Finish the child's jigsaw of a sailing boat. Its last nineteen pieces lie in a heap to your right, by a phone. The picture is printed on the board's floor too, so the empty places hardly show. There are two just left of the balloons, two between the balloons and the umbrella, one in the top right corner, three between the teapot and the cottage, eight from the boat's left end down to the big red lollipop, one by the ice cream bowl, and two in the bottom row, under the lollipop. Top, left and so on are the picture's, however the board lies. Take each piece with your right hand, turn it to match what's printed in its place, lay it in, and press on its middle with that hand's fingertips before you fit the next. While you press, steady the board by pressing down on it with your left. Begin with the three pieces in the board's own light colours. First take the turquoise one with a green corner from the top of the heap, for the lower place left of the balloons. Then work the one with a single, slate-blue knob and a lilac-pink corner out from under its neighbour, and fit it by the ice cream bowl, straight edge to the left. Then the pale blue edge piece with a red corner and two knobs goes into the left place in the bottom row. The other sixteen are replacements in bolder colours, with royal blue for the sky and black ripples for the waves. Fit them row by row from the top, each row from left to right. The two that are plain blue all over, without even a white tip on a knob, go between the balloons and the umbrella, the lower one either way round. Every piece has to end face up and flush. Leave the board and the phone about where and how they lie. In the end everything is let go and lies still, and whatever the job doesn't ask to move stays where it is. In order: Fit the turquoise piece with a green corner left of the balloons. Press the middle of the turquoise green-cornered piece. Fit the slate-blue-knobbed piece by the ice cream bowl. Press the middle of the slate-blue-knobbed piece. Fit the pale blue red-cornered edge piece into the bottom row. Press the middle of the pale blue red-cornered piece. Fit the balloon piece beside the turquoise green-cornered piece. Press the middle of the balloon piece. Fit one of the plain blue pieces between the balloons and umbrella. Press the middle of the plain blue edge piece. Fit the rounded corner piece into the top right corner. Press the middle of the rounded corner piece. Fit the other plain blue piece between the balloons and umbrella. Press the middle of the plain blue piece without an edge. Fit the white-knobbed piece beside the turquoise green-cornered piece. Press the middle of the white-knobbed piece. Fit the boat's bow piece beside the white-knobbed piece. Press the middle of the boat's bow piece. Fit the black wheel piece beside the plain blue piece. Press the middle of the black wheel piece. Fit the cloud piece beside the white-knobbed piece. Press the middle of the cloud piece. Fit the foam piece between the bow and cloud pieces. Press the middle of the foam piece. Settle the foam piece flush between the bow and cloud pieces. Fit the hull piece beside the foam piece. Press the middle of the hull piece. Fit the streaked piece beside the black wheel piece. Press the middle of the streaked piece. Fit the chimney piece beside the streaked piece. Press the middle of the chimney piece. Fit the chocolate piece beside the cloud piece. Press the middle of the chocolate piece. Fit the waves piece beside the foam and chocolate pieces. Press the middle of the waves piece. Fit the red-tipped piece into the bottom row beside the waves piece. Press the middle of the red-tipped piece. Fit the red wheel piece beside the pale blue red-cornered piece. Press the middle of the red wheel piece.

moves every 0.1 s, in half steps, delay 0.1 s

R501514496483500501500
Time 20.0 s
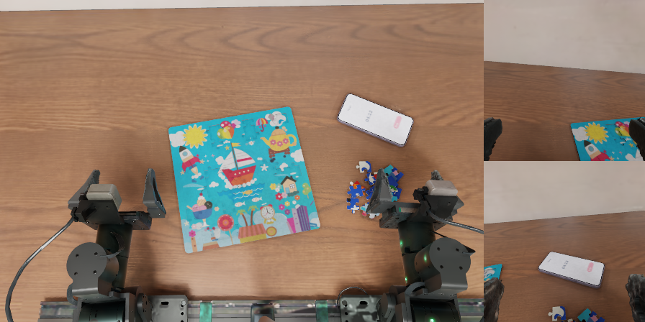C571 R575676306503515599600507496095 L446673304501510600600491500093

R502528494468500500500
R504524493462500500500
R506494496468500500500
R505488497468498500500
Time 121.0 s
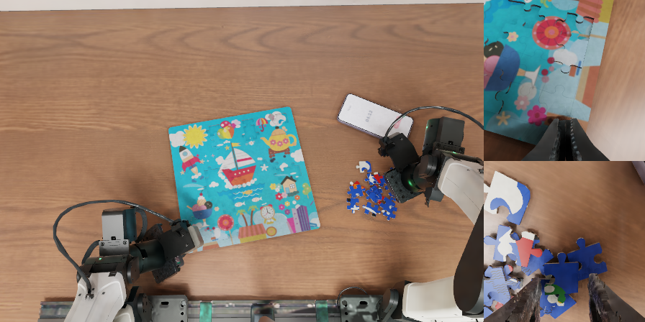C571 R585719314497598520589493545036 L472719277559576528543500410000

R499504496 L489518488493496508500
L489518488493496508500
L489516488493496508500
L489516488493496508500
L489516488493496508500
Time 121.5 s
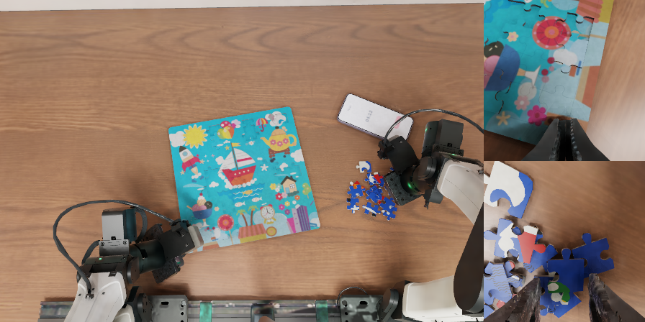C571 R585720313497598519589494545036 L472719277559576528543500410000

L491516489494496506500
L491516491494496506500
L489516488493496508500
L492516487493496508500
L491516489493496508500
L491516489493496508500
L491516489493498508500
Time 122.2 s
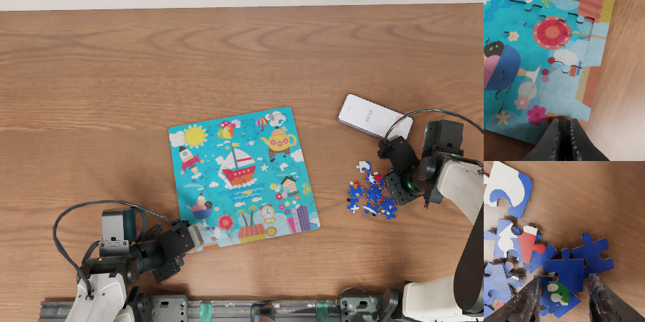C571 R585720313497598519589494545036 L472719277559575529544500410000

L491516489493498508500
R499500502500500500487 L489518484491498508500
R499498502500500500487 L488520479489498509500
R501490504503500499493 L489520482491500509500
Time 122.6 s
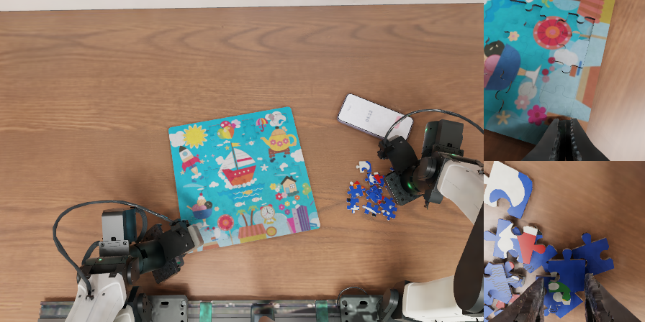C571 R585720313497598519589494545028 L472719277559575529544500410000

R501484509506500500500 L489520482491500509500
R503482511507500498500 L489520482491500509500
R502476513509500499500 L489520482491500509500
R503470516511500497506 L489520482491500509500
R503466518513500498500 L489520482491500509500
R503464518513500498500 L489520484491500509500
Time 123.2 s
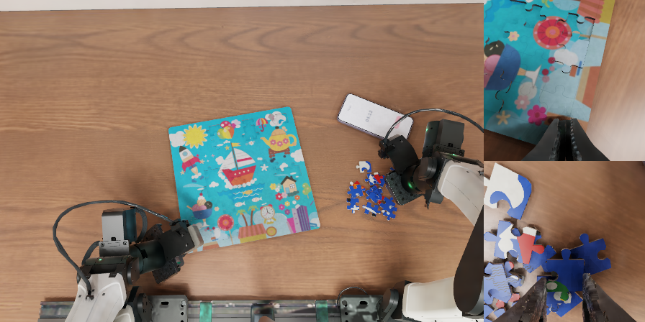C571 R585719313497598521589493545026 L472719277559575529544500410000

R503466516513498498500 L489520484491498509500
R502472513511498497500 L489520482491500509500
R501478511509500499500 L489520484492498510500
R499482508506500500500 L489520484492498510500
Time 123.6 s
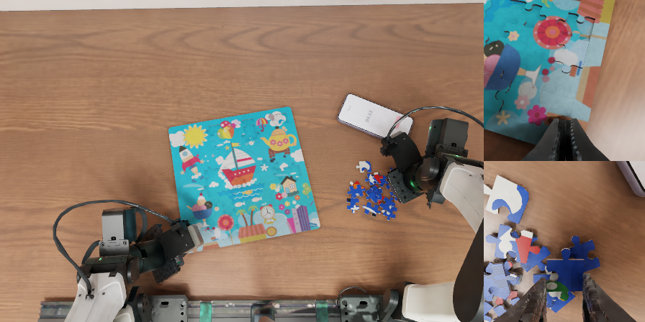C571 R585717315498597524589491545026 L472719277559575528544499410000

R499484508 L489520484491498509500
R499484508506500500500 L489520484492498510500
R499482508506500500500 L489520484492500510500
R499486508 L489520484492498510500
R498490506 L489520484492498510500
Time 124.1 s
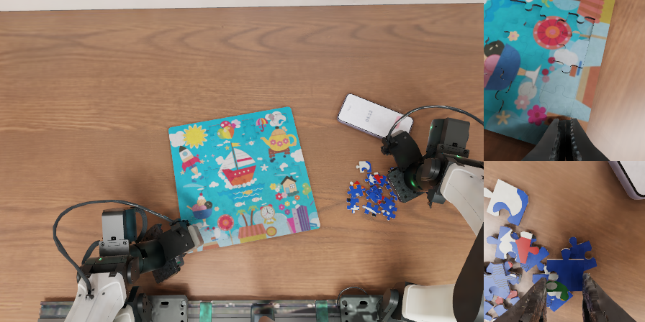C571 R585716315499597526589489544026 L472719277559575528544499410000

R499494504 L489520484492498510500
R499496504 L489520484492498510500
R499496502 L489520484492498510500
L489520484492498510500
L489520484492498510500
L489520484492498510500
L489520484492498510500
R478490510500486500500 L489520484492498510500
R457482515500472500500 L489520484491498509500
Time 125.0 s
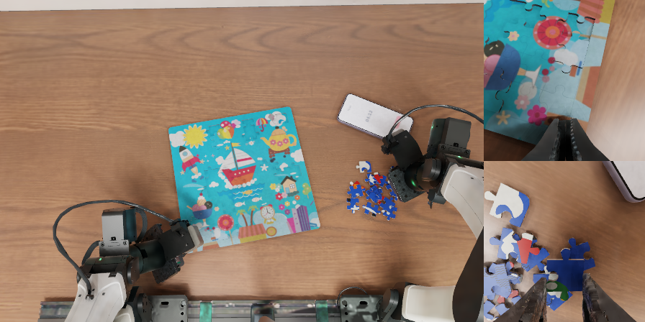C571 R585715315498597526589490545026 L472719277559575528544499410000

R434476529503466499500 L489520484491500509500
R420472539504464499500 L489520484492498510500
R416476537503468499500 L489520484492498510500
R417482534503470499500 L489520484492498510500
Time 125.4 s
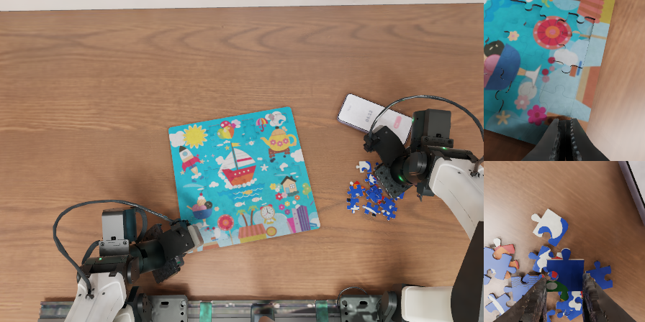C571 R575712318494597525580490559026 L472719277559575528544499410000

R416490531501472498500 L489520484492498510500
R417500527496474499500 L489520484492498510500
R417504527494474498500 L489520484492498510500
R418504530496476499500 L489520484492498510500
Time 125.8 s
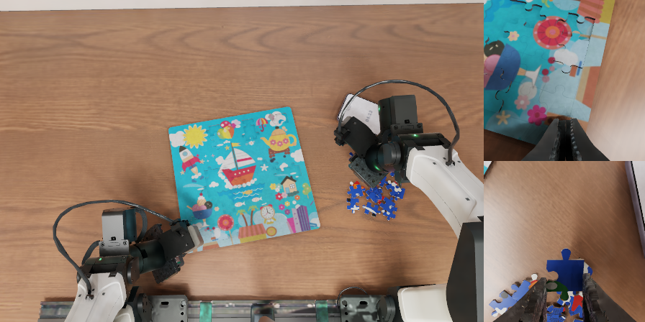C571 R561709323489596525568489572026 L472719277559575528544499410000

R417504529496476499500 L489520484492498510500
R415506527497476497500 L489520484492498510500
R415508527497474497500 L489520484491498509500
R415508527497474497500 L489520484491498509500
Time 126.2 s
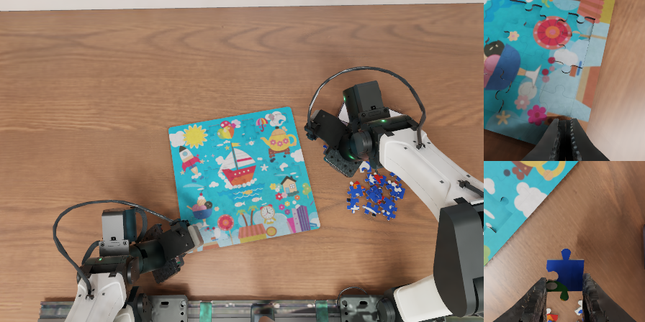C571 R547707327486596523556489582026 L472719277559575528544499410000

R415510527497474497500 L489520484492498510500
R413512528497472497500 L489520484492500510500
R413514526497472497500 L489520484491498509500
R411516525497470497500 L489520484491498509500
